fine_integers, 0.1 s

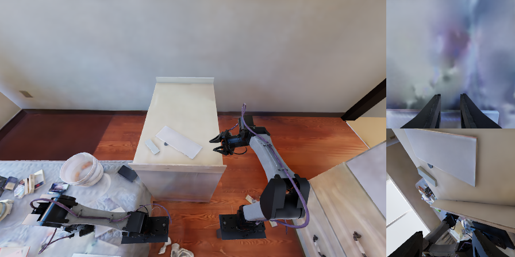R 308 -98 430, 19 79 -58, -51 -43 -75, 44. L 28 597 1, -5 13 -99, 92 38 0, 17. Camera -78 30 1046, 63 -4 -78, -3 -100 2
30772,-9847,43048,-20835,6967,940,4395,2828,59666,73,-16828,-25178,-1172,1698

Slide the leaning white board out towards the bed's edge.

30773,-9855,43036,-20850,6981,942,4490,3467,57710,-1073,-16893,-25083,-1056,1786
